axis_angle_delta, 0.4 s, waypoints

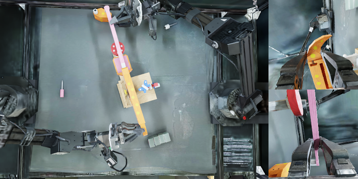R 291 51 155, -53 85 2, 11 5 99, 13. L -92 -54 179, 15 -99 -1, 21 4 -98, 32. Camera 10 10 846, 5 -6 -100, 1 -100 6

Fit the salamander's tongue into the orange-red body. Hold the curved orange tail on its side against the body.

right position: -0.3 0.1 1.1; rotation: 0.52 -0.70 0.49 1.0; gripper: 0.0
left position: 0.0 0.0 0.0; gripper: 0.0
